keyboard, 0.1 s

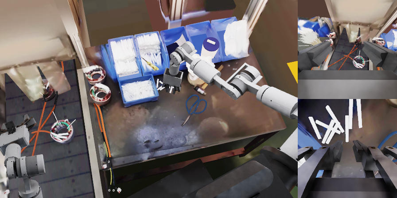R 123 1467 689, 1 100 0, 95 -1 -30, 25. L -536 1119 388, -35 65 68, 90 3 44, 74. Base. Camera 1506, 0 92 40, 100 0 0

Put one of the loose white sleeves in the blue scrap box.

R> f5 w2 x1
